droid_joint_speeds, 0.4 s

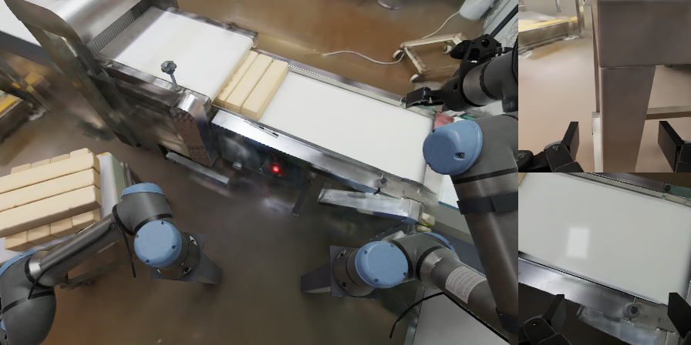R joints -73 -53 -112 -77 82 15, 368 -371 427, 49 0 -87, -1 -100 -1, 88. L joints 35 -193 -34 -69 25 117, -108 1111 -359, 85 36 -38, 39 -92 0, 70. Camera -119 29 920, 46 2 -89, 9 -100 2

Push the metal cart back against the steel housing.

[0.00, 0.00, 0.00, 0.00, 0.00, 0.00, 0.00, -0.05, -0.05, 0.06, 0.08, -0.02, -0.10, 0.20]
